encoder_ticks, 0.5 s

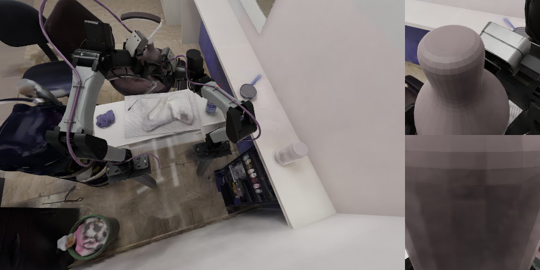R joints 17 70 50 13 -49 -5, 309 -1 347, 40 91 -8, 92 -40 -1, 65. L joints -18 79 91 -47 45 26, 300 8 411, 33 -85 -41, -93 -36 0, 89. Camera -249 3 899, 35 -21 -91, -26 -96 12
2245,2846,2611,2199,1493,1989,65,1843,2948,3088,1508,2556,2348,89

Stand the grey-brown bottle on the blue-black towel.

2245,2846,2611,2199,1493,1989,56,1822,2959,3070,1546,2513,2315,89
